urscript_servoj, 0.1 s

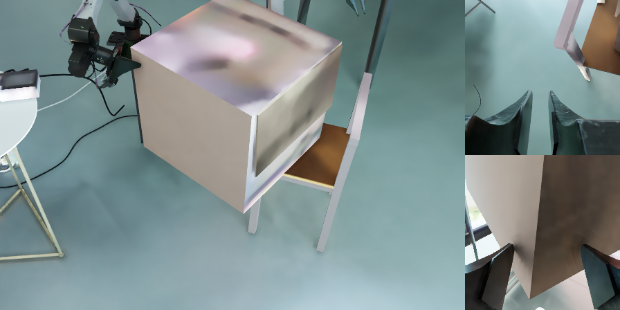R joints -3 125 105 -79 -72 73, 405 -134 812, 0 95 -31, -99 -4 -12, 80. L joints 106 82 83 -75 62 100, 49 598 865, 81 37 -46, 17 -89 -42, 19. Camera 1708 303 1802, -68 -6 -73, -12 99 4
servoj([-0.0547, 2.1805, 1.8299, -1.3805, -1.2523, 1.2787]) # right
rq_move(21) # right
servoj([1.8465, 1.4357, 1.4558, -1.3022, 1.0745, 1.7422]) # left
rq_move(200) # left

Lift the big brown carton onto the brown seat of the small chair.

servoj([0.0116, 2.1566, 1.8404, -1.3317, -1.3262, 1.3608]) # right
rq_move(0) # right
servoj([1.8465, 1.4357, 1.4558, -1.3022, 1.0745, 1.7411]) # left
rq_move(197) # left
